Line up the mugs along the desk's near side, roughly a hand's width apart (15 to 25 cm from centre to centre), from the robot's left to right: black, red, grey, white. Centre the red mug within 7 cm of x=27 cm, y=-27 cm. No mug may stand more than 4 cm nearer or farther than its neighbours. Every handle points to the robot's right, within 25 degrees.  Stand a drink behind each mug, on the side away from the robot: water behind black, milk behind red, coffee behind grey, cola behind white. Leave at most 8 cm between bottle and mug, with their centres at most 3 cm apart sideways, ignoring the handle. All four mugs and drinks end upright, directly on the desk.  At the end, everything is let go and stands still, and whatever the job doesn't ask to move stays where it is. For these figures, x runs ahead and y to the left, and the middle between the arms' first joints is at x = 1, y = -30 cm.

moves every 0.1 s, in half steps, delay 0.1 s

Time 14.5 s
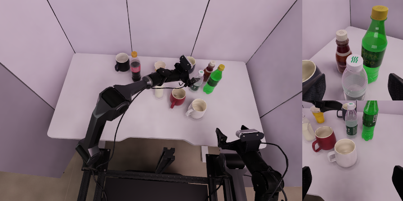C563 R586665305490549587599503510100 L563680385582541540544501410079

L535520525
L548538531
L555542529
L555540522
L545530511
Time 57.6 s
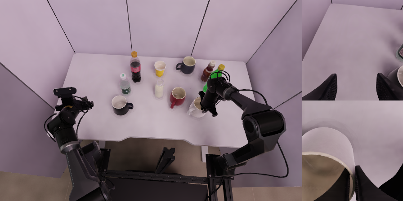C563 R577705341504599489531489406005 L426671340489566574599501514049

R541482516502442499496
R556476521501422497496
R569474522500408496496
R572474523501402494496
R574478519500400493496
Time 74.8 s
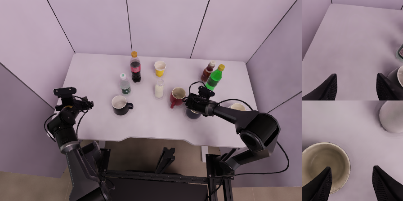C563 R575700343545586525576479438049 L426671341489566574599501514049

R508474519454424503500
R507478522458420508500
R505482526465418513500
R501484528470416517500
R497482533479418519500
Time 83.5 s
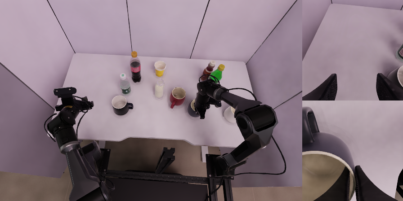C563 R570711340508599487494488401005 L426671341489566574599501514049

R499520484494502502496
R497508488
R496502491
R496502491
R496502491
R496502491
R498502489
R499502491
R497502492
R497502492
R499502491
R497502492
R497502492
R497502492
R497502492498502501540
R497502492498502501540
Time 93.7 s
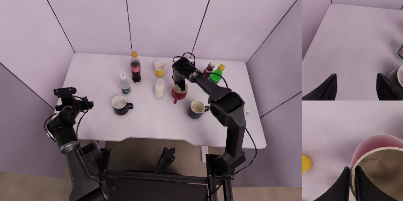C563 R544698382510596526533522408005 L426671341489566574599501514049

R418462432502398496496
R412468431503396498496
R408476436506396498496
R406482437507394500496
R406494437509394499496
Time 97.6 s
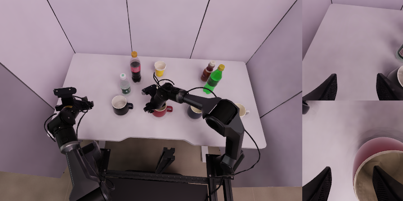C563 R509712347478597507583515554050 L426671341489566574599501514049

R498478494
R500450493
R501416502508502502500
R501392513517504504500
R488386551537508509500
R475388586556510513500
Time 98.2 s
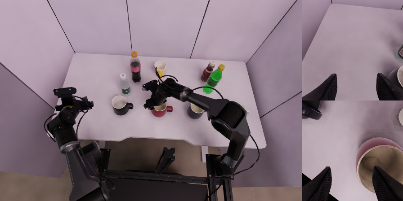C563 R509699349475596513583514554050 L426671341489566574599501514049

R461398616568512520526
R451402634572512527526
R447402642573510531514
R443404644569506534500
R445410643565502534500
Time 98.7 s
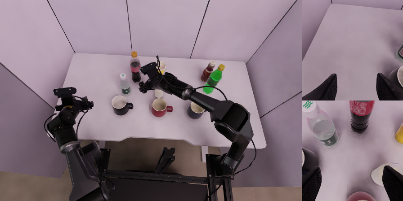C563 R501679372465576555585502552075 L426671341489566574599501514049

R452414643561498535500
R466430620548496531500
R473446594538494525500
R479470545520494513500
R484486508508494505500
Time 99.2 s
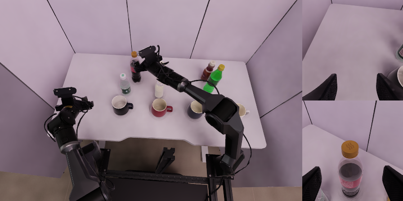C563 R493665397452544576585501553075 L426671341489566574599501514049

R488496493
R491498494
R492496495
R493496497
R493496497
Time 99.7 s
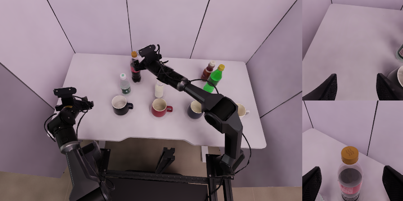C563 R493665397451542576584501554075 L426671341489566574599501514049

R493496497
R493496497
R493496497
R493496497
R493496497
R493496497
R493496497
R494496499
R494496499
R494496499
R490502507
R484510515
R472524535
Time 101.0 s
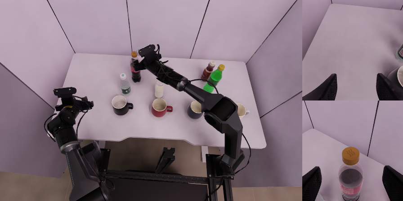C563 R492664398451542576584501554075 L426671341489566574599501514049

R464538547503498501500
R463542550
R468538550
R478526540
R486518533
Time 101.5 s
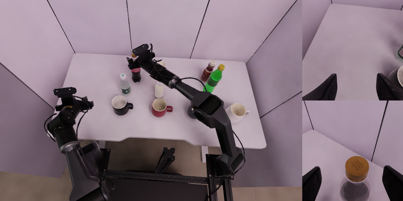C563 R484671406449540576583500555075 L426671341489566574599501514049

R497514521499502498460
R501510513499502498460
R504508507499502498460
R504504507500502500460
R503506505498502501470
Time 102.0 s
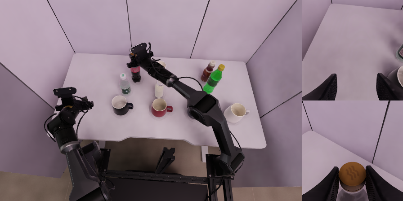C563 R483672408449540576583500555031 L426671341489566574599501514049

R502506503498502501471
R502506503500500500471
R503506505
R502506503
R502506503
R502506503
R502506503
R502506503
R502506503
R501506502
R501504502
R501504502
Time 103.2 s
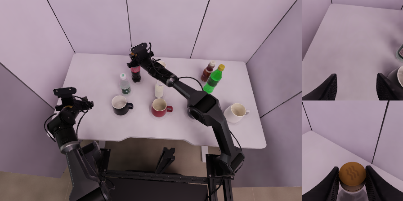C563 R483672409449540576583501555030 L426671341489566574599501514049

R501504502
R500504500
R500504500
R498504501
R497478502504500502490
R494450502510498508490
R490396499520496516490
R489344498528494525490
R497308495529496522490
R507282488527498520490
R548286478521508517490
R585304469514518515490
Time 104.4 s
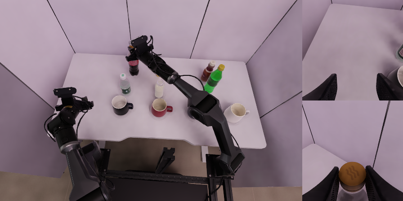C563 R483657410448533579584501555030 L426671341489566574599501514049

R623330466509528511490
R649352468508534509490
R666376466507538507490
R671392463507540507490
R671410451506542506490
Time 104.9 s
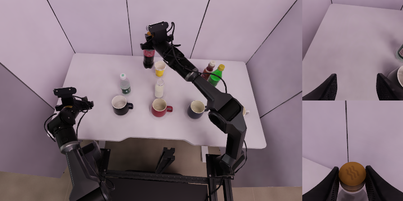C563 R508635404465533588593502536030 L426671341489566574599501514049

R670424442506542506490
R666440433506544506490
R665454427506544506490
R663466421508546505490
R662476419508546505490
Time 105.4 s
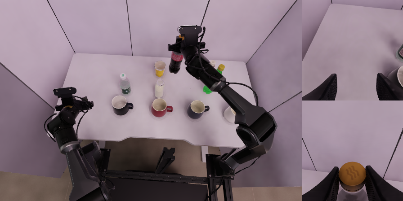C563 R542630392494536593600502506030 L426671341489566574599501514049

R661486417508548505490
R661494417508550505490
R661504422507554503490
R662512426507556503490
R665518438506560501490
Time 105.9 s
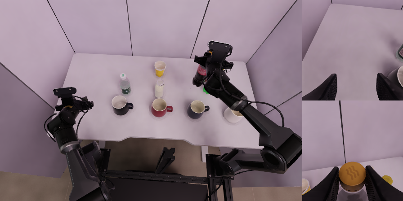C563 R573636376525538589596502473030 L426671341489566574599501514049

R666524452506562498490
R668528472508564497490
R667530489511564498490
R660538508512560497490
R655548521508558495490
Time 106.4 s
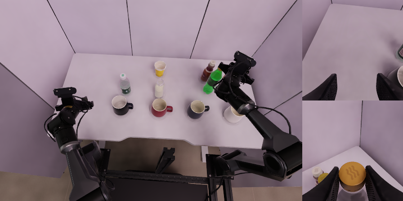C563 R606647369559539571576503436030 L426671341489566574599501514049

R624558527507546496490
R596562526507534496490
R555550519507520496490
R528536513508510495490
R513520506506504494490
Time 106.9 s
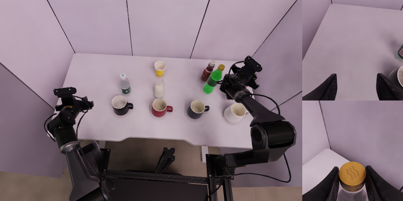C563 R627665373575540552556502417030 L426671341489566574599501514049

R508510502506502494490
R506506498502502496490
R507506496501504497490
R506508494499504498490
R506510491497504499490
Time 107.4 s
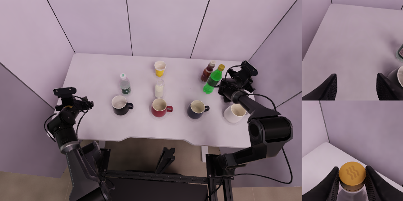C563 R627672373574542552557502418030 L426671341489566574599501514049

R506504491
R506504491
R505502492
R505502492
R505504492
R505502492
R505502492
R505502492
R505502492
R505502492
R505502492
R506502494
R504502495
R502502496
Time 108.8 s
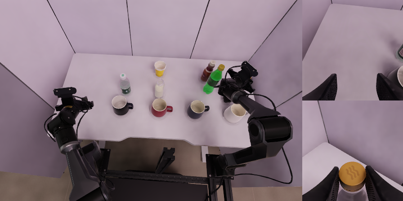C563 R627673373575542551556502417030 L426671341489566574599501514049

R502502496
R502502496
R502502496
R503502498
hold
R502502499499500498540
R502502499499500498540
R502502499499500498539
R499496503502500499520
R500496504502500499505
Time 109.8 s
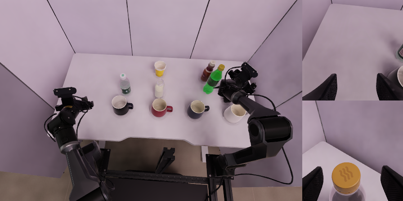C563 R627674372576542550555501416073 L426671341489566574599501514049

R499494506
R499496506
R499496506
R481484496
R464472485
R442462476495492496500
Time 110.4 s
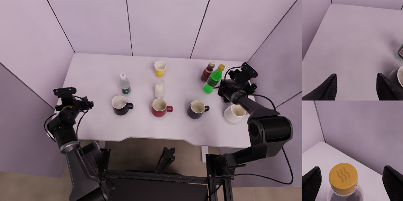C563 R627673371576542549554500416075 L426671341489566574599501514049

R428454470487486492500
R414466482471468481500
R405480497457454471500
R400498515448444464460
R397508524443440460460
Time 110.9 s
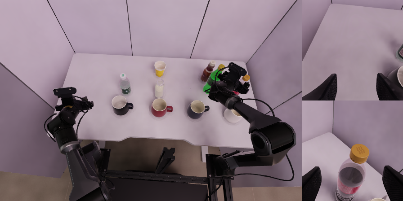C563 R611668367571543555567479429068 L426671341489566574599501514049

R395516533444440458460
R395522540443442456468
R396532546443444453481
R397538550443446453493
R403548560443450456500
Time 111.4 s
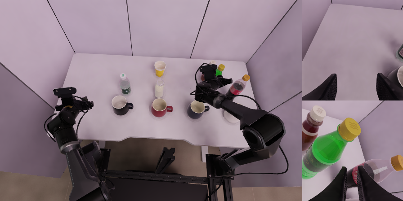C563 R591674373561548563573436478011 L426671341489566574599501514049

R410558570441456457500
R428574585442466469500
R441588593441474479500
R472596590446490497500
R498602585450504511500
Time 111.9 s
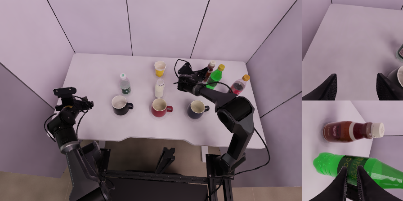C563 R576690387559559555555421527011 L426671341489566574599501514049

R514584565463512517500
R517566548472512516500
R501528531489504512500
R485498521501498509500
R481484515508496505500
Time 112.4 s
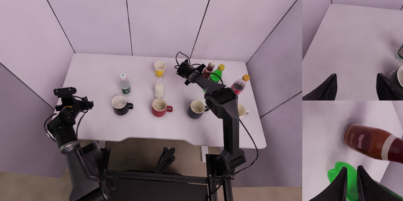C563 R579707397558574534562433541011 L426671341489566574599501514049

R484482515508496505500
R484484515508496505500
R486484516508496505500
R488484515508496505500
R488484515508496505500
R486484516508496505500
R486484516508496505500
R488484515508496505500
R486484516508496505500
R488484515508496505500
R488484515508496505500
R486484516508496505500
R493498522508496505500
R500512526508496505500
R510540537508496505500
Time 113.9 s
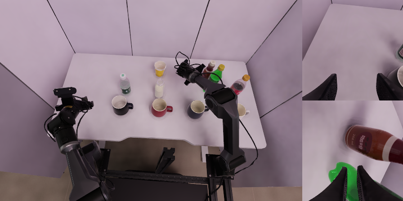C563 R579707397557575535562433542011 L426671341489566574599501514049

R522566545508498502500
R530570547508498502500
R530562547508498502500
R525532546509498503500
R521508544509498503500
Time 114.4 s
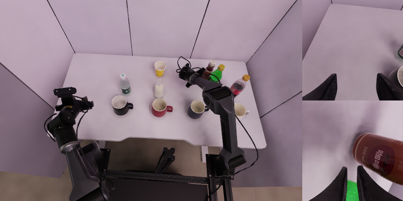C563 R585721402557575534562433542011 L426671341489566574599501514049

R518492543510498505500
R520486542509496503500
R520486542507494503500
R521486539507494503500
R523486540507496503500
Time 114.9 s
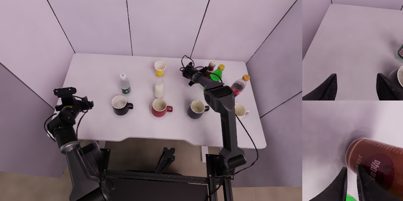C563 R590723406557575535562434541011 L426671341489566574599501514049

R525486539508498502500
R525486539508498502500
R524488537507496503500
R524486537507496503500
R525486539507496503500
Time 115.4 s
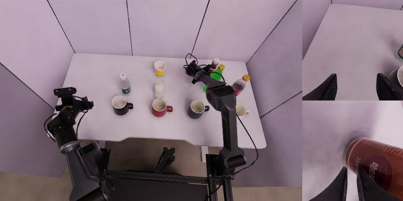C563 R595723410557574535562433541011 L426671341489566574599501514049

R525486539507498503500
R524486537508498502500
R526488536508498502500
R525486534507496503500
R518486531507496503500
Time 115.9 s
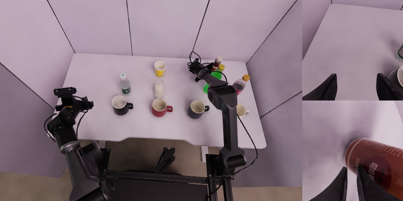C563 R600723413557574535562433541010 L426671341489566574599501514049

R509486525507496503500
R489480512509498503500
R473472503509498503500
R450458485508498505500
R427442471508498505500
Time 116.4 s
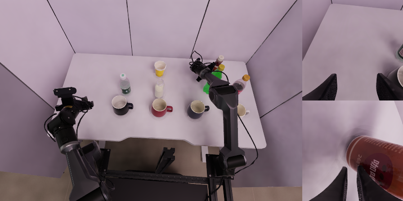C563 R601722413557575534562434542010 L426671341489566574599501514049

R412430459509498503500
R407430453508500505500
R412434452508500505500
R417438453508500505500
R434448464507500503500
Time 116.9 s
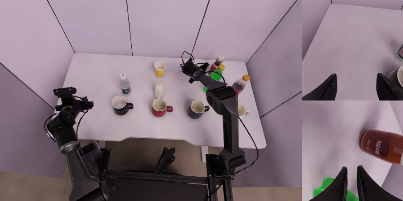C563 R585711403556574536561433542010 L426671341489566574599501514049

R448456474505502504500
R469470489505502504500
R484480498506502506500
R492482505508500505500
R491484508508500505500
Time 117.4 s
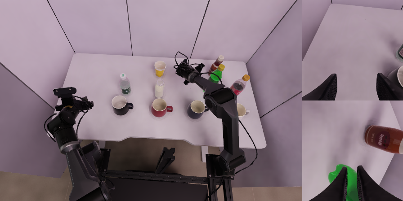C563 R578707398557574536561433542010 L426671341489566574599501514049

R491486508508500505500
R492484510508500505500
R492486510508500505500
R492486510508500505500
R492484510506500506500
R492484510505500504500
R492486510507498503500
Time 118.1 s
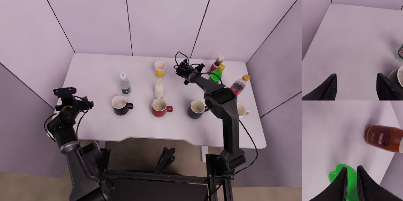C563 R578707397557574536561433542010 L426671341489566574599501514049

R490484511507498503500
R490484511507498503500
R493484512507498503500
R502470525509502511540
R512456540513506516540
R534426564520512530540
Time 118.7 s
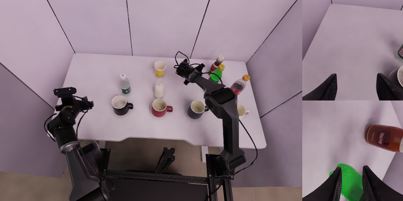C563 R578706398556575535563434541034 L426671341489566574599501514049

R554404579526518540537
R571392580534526552524
R577388579538530559509
R581402562541534567500
R580414550541536571500
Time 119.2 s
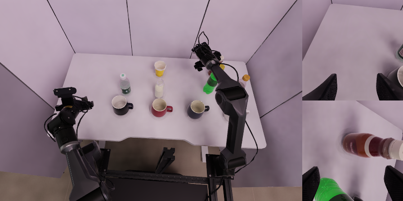C563 R592692410540584537586452517079 L426671341489566574599501514049

R577434531540540572500
R575446516538542570500
R554462503534538556500
R540474496528532544500
R512482504519516521500
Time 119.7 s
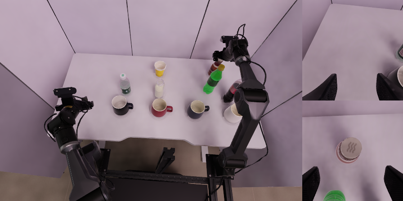C563 R609685411514588545598493483079 L426671341489566574599501514049

R492484513512502507500
R488480518510498501500
R490478518512498500500
R495478518512498500500
R495478518511498498500
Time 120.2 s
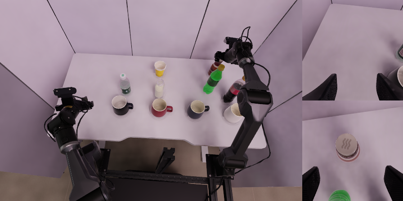C563 R609686410511588546598500479079 L426671341489566574599501514049

R495478518511498498500
R496478517510498501500
R496478517510498501500
R496478517511500498500
R496478517511500498500
R496478517510500501500
R498478516509498499500
R498478516511498498500
R498478516511500498500
R497488525510500501500
R498496534510500501500
R499518550511498498500
R499534560512498500500
R501538561512498500500
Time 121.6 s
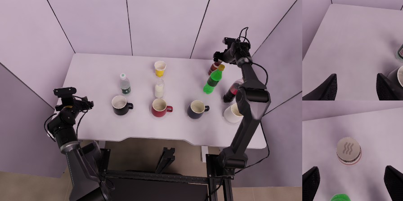C563 R609690413510589545598500479079 L426671341489566574599501514049

R503534556513500499500
R503520548513500499500
R502506544513500499500
R501490535513500499460
R501480528513500499460
